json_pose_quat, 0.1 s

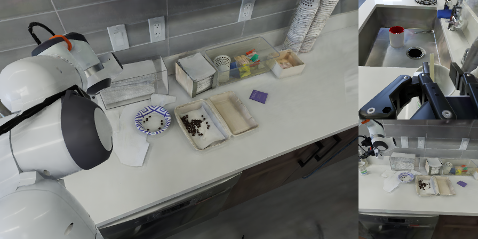R 568 322 363, -24 89 -40, 96 27 3, 35. Camera 23 -131 998, 59 -5 -80, -9 -100 0
{"arm": {"position": [0.568, 0.322, 0.363], "rotation": [0.431, -0.498, -0.672, -0.339], "gripper": 0.035}}

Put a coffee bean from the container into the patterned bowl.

{"arm": {"position": [0.563, 0.281, 0.363], "rotation": [0.408, -0.465, -0.732, -0.286]}}
